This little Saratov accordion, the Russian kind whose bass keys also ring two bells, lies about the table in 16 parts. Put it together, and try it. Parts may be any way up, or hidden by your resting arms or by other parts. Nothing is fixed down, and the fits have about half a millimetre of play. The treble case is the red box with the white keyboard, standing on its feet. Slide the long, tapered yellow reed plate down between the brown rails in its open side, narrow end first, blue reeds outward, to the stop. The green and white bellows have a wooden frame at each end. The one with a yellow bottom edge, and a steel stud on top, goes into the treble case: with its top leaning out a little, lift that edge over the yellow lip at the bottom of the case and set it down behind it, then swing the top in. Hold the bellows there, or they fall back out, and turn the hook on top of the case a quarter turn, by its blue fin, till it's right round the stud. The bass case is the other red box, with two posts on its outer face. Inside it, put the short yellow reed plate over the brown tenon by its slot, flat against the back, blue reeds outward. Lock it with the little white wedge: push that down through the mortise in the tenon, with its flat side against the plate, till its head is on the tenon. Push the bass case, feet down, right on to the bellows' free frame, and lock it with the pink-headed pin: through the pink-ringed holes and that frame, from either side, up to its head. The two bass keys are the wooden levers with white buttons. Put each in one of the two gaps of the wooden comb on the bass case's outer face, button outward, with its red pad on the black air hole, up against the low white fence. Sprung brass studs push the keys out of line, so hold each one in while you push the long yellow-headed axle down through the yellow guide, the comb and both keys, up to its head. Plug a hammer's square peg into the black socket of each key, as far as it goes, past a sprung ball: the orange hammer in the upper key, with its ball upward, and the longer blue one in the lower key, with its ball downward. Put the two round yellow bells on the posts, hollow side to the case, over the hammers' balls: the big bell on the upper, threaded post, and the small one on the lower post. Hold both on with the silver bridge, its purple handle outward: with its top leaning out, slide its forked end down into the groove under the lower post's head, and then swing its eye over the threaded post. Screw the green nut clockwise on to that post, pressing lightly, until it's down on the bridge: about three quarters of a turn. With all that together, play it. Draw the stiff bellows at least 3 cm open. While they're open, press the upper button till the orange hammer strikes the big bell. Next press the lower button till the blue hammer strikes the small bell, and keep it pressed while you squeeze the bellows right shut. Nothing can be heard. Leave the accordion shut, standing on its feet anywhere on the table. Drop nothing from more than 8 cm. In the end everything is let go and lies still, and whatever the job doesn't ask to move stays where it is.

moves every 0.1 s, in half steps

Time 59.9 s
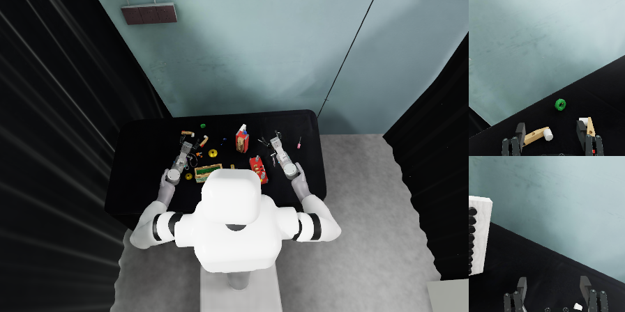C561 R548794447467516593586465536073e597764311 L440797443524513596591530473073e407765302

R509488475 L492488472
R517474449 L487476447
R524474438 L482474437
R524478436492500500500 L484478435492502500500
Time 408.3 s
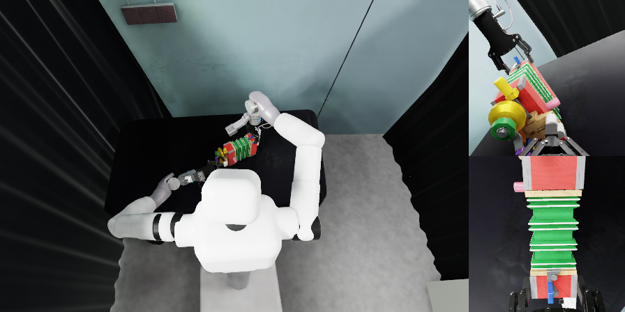C561 R524782432499600500452500587060e565689369 L485795401588508546536550421000e391750311

L508500506
L510500503
L510500501
L512500497
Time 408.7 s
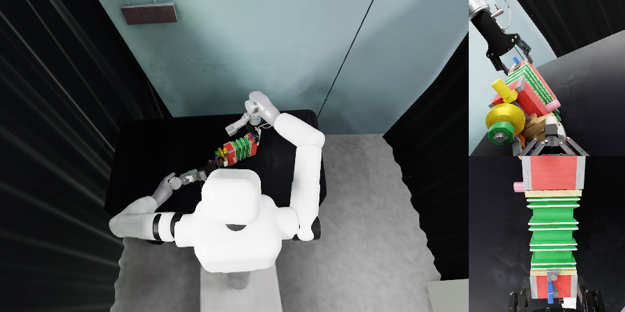C561 R524782432499600500452500587060e565689369 L486796402588509546536550421000e392751311

L512498497
L512498497
L512500497
L510500497
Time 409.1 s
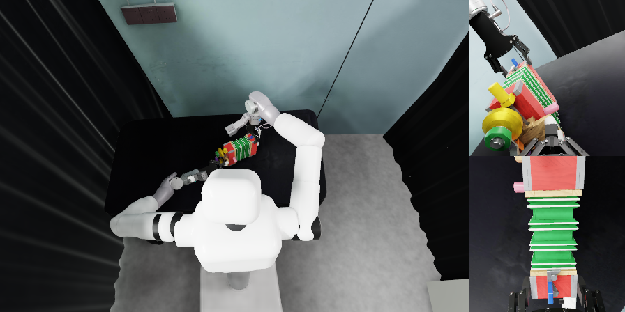C561 R524782432499600500452500587060e565689369 L488795402588509546536551421000e392751312

L506500498
hold
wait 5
L488500497
L474502496
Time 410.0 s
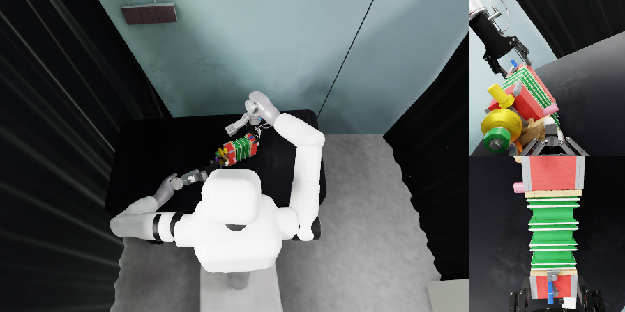C561 R524782432499600500452500587060e565689369 L488795401589508545536550421000e393751311

L474516496
L480530499
L492532502
L500528504
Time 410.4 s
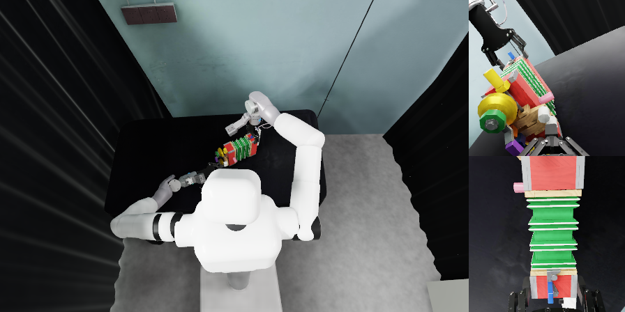C561 R524782432499600500452500587060e565689369 L485800400589509545535551421000e393752311

L502520504
L502512506
L504504508
L504500508
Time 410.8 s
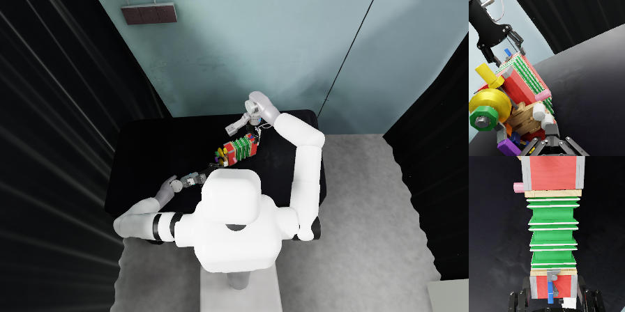C561 R524782432499600500452500587060e565689369 L486802401589508546536550421000e395754312

L504498506
L506500504
L508498502
L510498501
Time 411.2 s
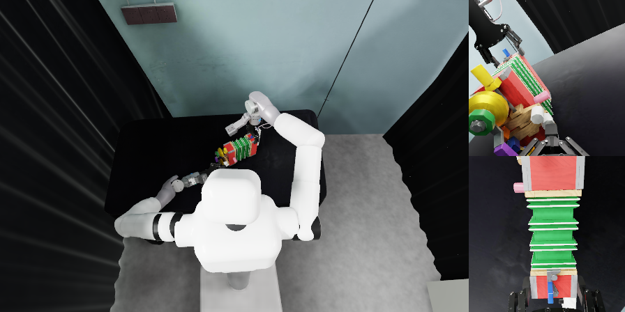C561 R524782432499600500452500587060e565689369 L488803401589509546535550421000e396754312

L510498501
L504498502
L500496502
L500496502
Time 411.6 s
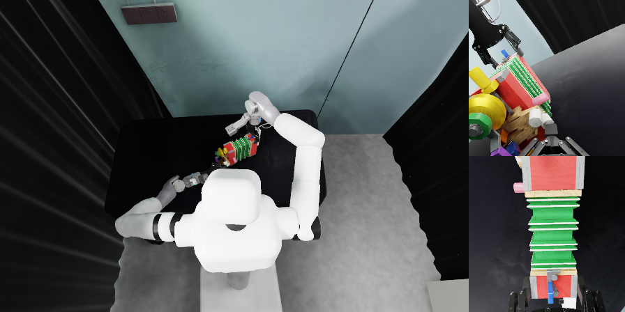C561 R524782432499600500452500587060e565689369 L489803401589509546536550421000e396755313

hold
L498496502
L498496502
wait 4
L504500504
L508500508
L510500507
L512500507
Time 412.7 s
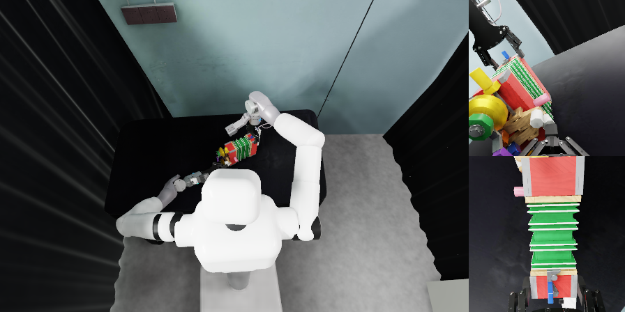C561 R524782432499600500452500587060e565689369 L490802402589508546536550421000e397755313

L514502507
L512500507
L512502507
L514502507
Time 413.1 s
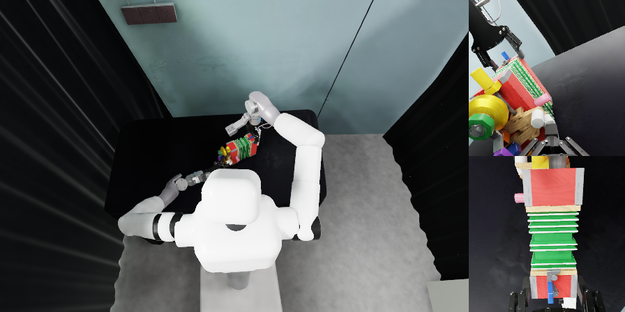C561 R524782432499600500452500587060e565689369 L493802404588508546536550422000e398756314

L512502505
L512502505
L514504505
L514504505
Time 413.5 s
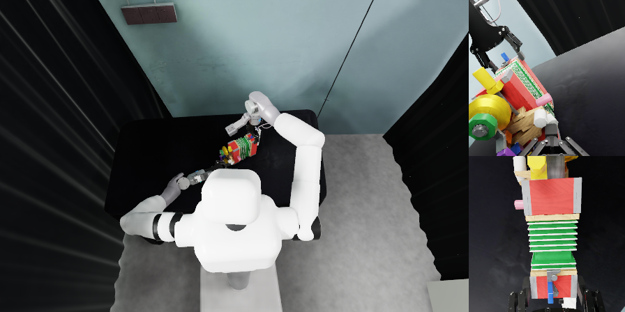C561 R524782432499600500452500587060e565689369 L495802405588508546536551422000e399757315

L514504505
L516504505
L512504501
L508504502
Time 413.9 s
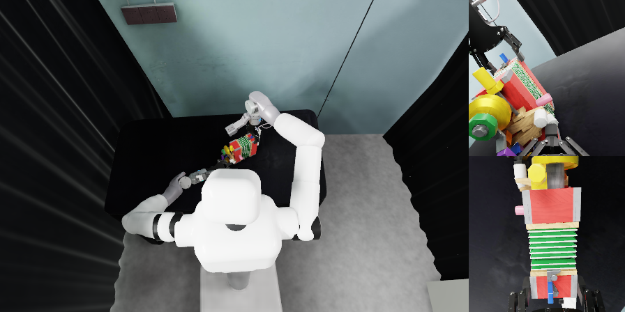C561 R524782432499600500452500587060e565689369 L497802406588508546536551422000e401758316

L508504502
L510504501
L510504501
L508504500
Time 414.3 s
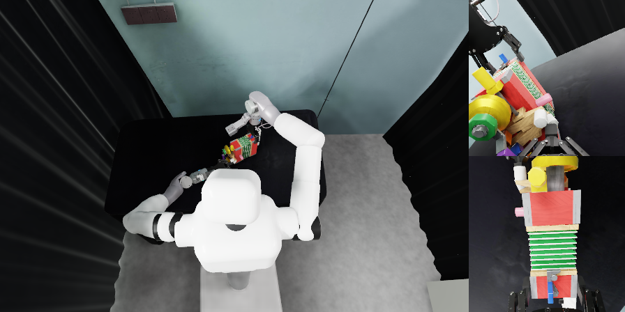C561 R524782432500600500452500587060e565689369 L497802406588508546536551422000e401758317

L506504500
L504504500
L504504500
L504504498
L504504498
L504504498
L504504500
L498504496
L494502492
L489502491
L487504491
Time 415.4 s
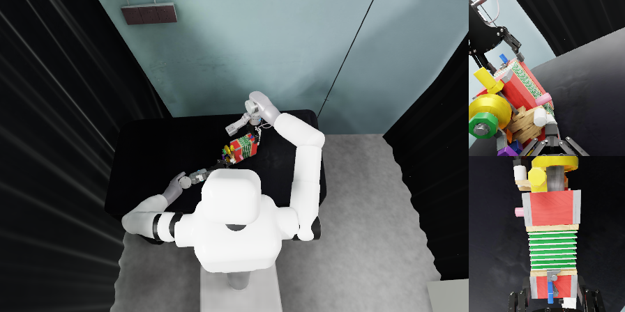C561 R524782432500600500452500588060e565689369 L497802406588508546536551422000e400757316

R498500500500500500514 L492504494
R498500500500500500510 L496504496
R500500500500498500508 L500502496
R506500502 L500504498
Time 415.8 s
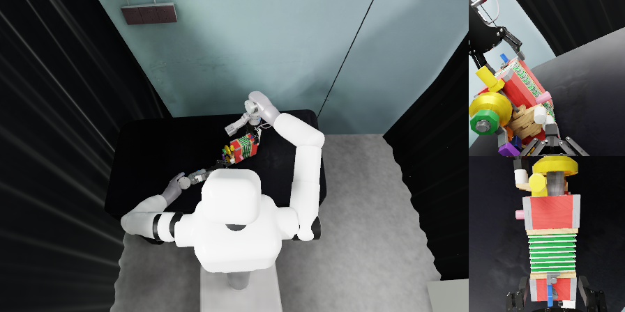C561 R523782432499600500451500587069e564689369 L496802405589508546536551422000e400757316

R506500502 L500504498
R504500502 L500504498
R504476502 L481502489
R504456502 L467500482
